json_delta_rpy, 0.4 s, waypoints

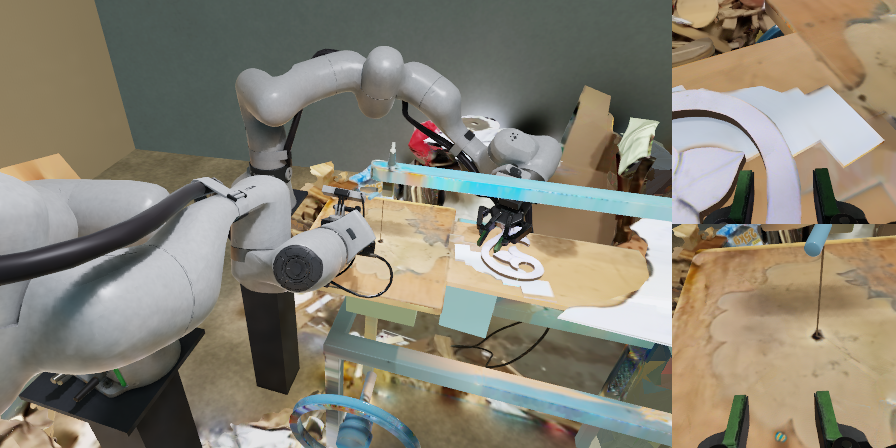R 333 5 104, -2 89 -45, 100 2 -1, 38. L 636 201 14, -35 -80 -48, -92 40 0, 34. Camera 533 -734 652, -25 79 -56, 95 30 0

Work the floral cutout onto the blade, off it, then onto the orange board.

{"right": {"position": {"x": -0.1, "y": 0.0, "z": 0.1}, "grip": 0.45}, "left": {"position": {"x": -0.4, "y": -2.5, "z": 17.2}, "rotation": {"roll": -0.6, "pitch": 0.2, "yaw": 1.0}}}
